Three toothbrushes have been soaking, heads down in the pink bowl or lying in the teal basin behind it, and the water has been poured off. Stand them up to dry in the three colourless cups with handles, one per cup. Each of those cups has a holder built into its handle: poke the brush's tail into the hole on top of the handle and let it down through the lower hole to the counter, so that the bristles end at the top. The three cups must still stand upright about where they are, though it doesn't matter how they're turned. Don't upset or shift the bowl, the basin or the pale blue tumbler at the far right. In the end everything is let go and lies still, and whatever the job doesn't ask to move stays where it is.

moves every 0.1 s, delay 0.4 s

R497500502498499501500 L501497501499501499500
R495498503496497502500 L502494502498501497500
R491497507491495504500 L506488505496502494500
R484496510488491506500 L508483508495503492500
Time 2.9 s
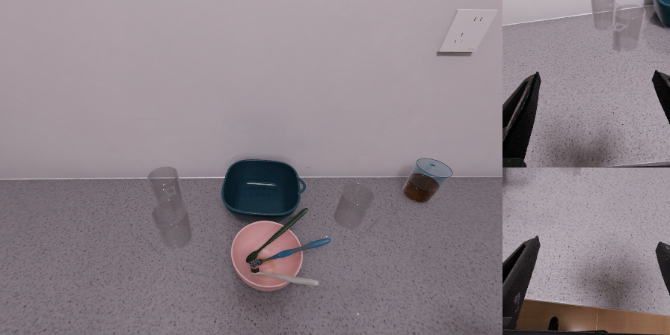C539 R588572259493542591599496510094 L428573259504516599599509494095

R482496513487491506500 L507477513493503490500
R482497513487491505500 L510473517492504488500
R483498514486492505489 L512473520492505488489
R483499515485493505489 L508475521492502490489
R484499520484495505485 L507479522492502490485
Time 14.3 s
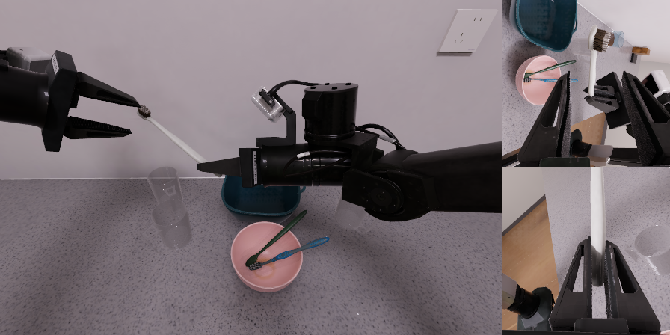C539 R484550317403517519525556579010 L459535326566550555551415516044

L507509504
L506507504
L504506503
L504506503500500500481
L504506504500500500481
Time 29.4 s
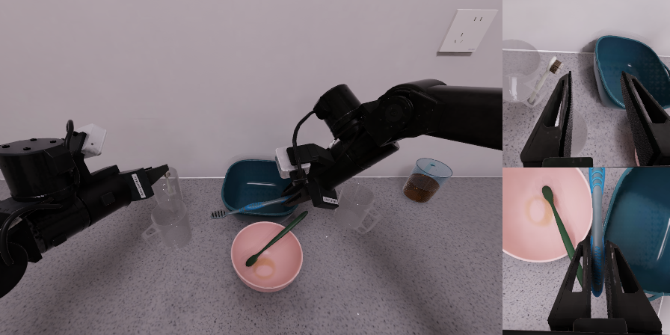C539 R516578325439578510483474595011 L457567335537528589588459476042

R473491513496498520490 L511483489499499487500
R475491512497498520490 L511483489499499487500
R478491509497498517490 L509484490499499488500
R486495505498498511490 L507490493499500492500
R488495503499498510490 L505493495500500495500
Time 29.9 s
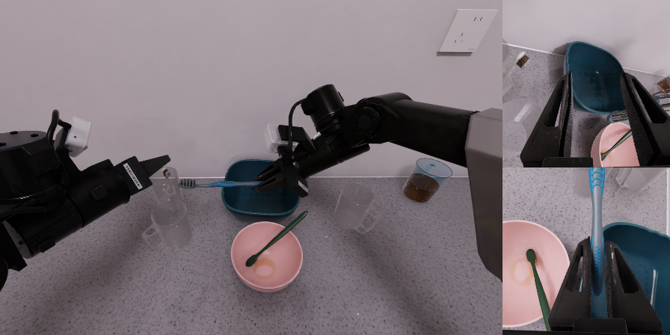C539 R501573333415552503490477597011 L462559330542522588576439479042

R487493502498499511490 L504495496499499495500
R488493501498499511490 L504494496499499495500
R492495500499498507490 L503496497500500496500
R493495499500498506490 L502497498
R492493499499498508490 L502499498499500498500
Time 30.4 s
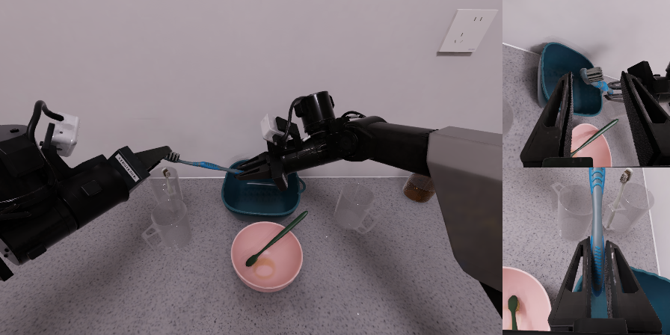C539 R494571337405532500493480598011 L465553327543517589567429481042

R491494498499498508490 L502498498
R492495498500498506490 L502498499499500498500
R492496498500498505490
R493496498499499505490
R495497497500499504490
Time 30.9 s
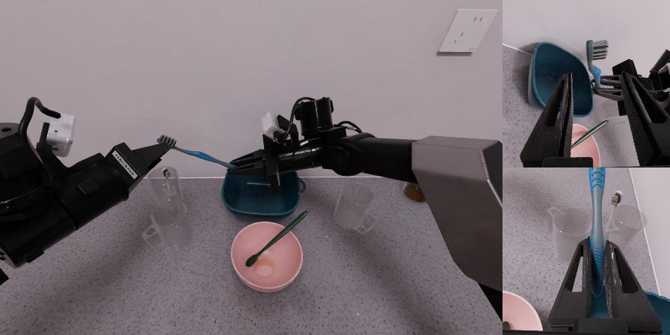C539 R491568338402519499495481598011 L466552326544515589564426481042

R497498496
R497497496
R498496497
R497496497
R498497498
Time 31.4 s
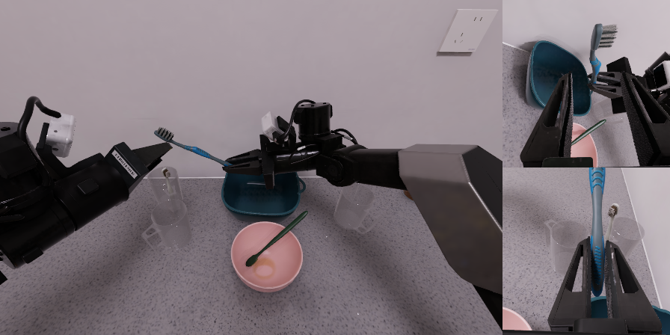C539 R489568339401513498496481598011 L466552326544515589564425481042

R499498498
hold
hold
hold
L502501507
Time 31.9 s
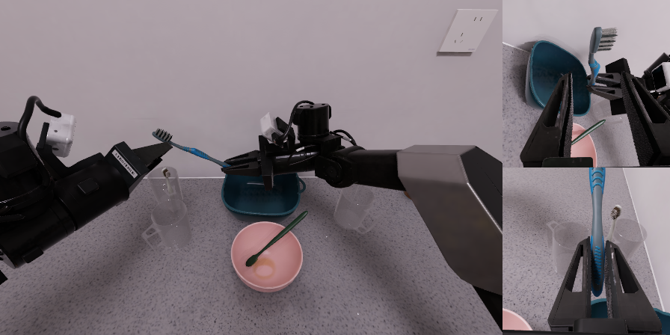C539 R489568338401513497495482598011 L466552326544515589563425482042

L505502513501499500500
L504503511
L505505510
L504503510
L505502511
L504503509
L504502508501500500500
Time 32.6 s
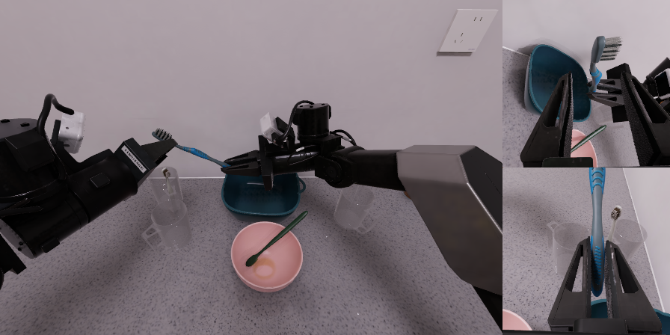C539 R489568338401513497495482598011 L467552330543515589563425482042

L502501505
L502503505500500501482
L503503506500500501482
L503503507499500500490
L502503504499500500475
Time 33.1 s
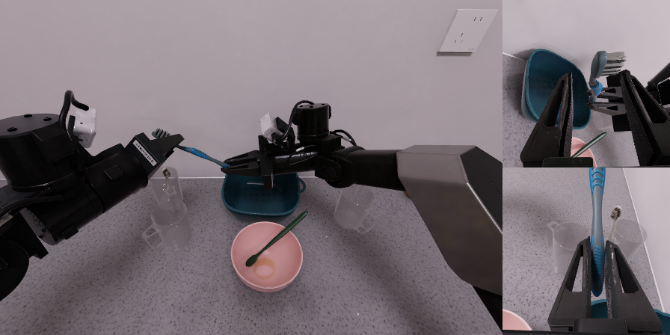C539 R488568338401513497495482598011 L469552333543514589563425481042

L501502502500500501475
L500501500500500501488
L501501500500500500495
L501501500500500500495
L501501500500501500495
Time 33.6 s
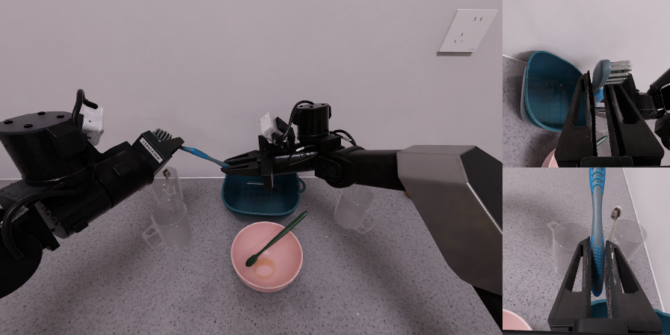C539 R488568338401513497495481598011 L470553335542514590564425482007

R500501500500500500532
R500500500500500500532
R500500500500500500525
R500500500500500500506
hold
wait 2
